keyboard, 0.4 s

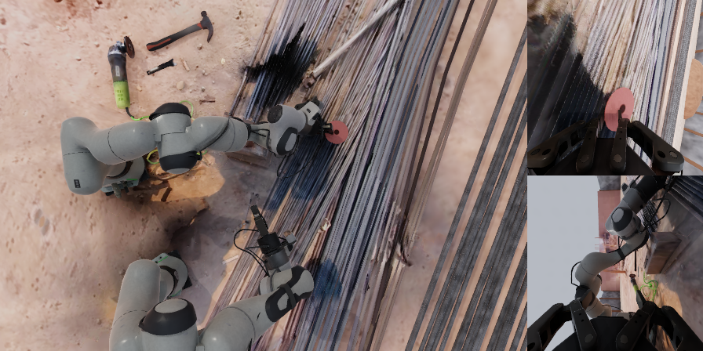R -31 1068 -30, -40 0 92, 0 100 0, 88. L 289 1286 284, 70 71 -2, 71 -70 -2, 31. Camera 1305, 1 100 7, 100 -1 0

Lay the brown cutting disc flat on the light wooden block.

L> x4
